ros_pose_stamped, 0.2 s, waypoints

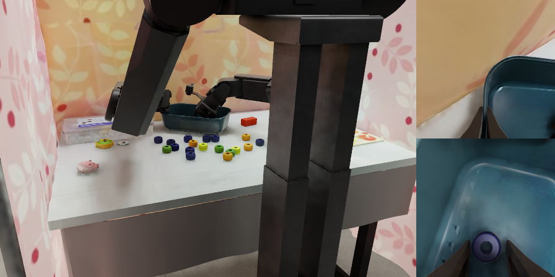R 533 -9 19, 28 55 -79, 90 -43 2, 36. L 624 69 57, 56 -57 -60, -61 -77 17, 4. Camera -578 382 391, 87 -35 -34, -37 -93 1
right_pose: {position: {x: 0.5334, y: -0.0087, z: 0.0187}, orientation: {x: -0.797, y: -0.509, z: -0.280, w: 0.167}}
right_gripper: {position: 0.0364}
left_pose: {position: {x: 0.6236, y: 0.0686, z: 0.0568}, orientation: {x: 0.856, y: -0.256, z: 0.392, w: 0.217}}
left_gripper: {position: 0.0036}

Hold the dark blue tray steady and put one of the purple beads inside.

right_pose: {position: {x: 0.5247, y: -0.0034, z: 0.0422}, orientation: {x: -0.793, y: -0.508, z: -0.285, w: 0.176}}
right_gripper: {position: 0.0388}
left_pose: {position: {x: 0.6237, y: 0.0688, z: 0.0566}, orientation: {x: 0.856, y: -0.256, z: 0.393, w: 0.217}}
left_gripper: {position: 0.0000}
